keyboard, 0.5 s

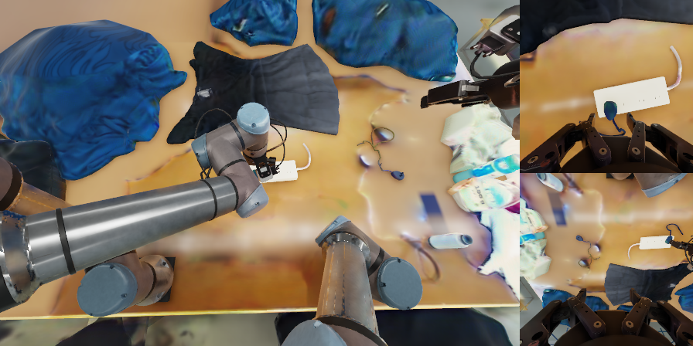R 408 326 308, 0 86 50, -100 0 -1, 88. L -11 666 289, 0 100 0, 99 0 -11, 67. Camera 764, 1 92 38, 100 -1 0

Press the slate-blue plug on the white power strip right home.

R> x1 L> d2 f34 w4 x5
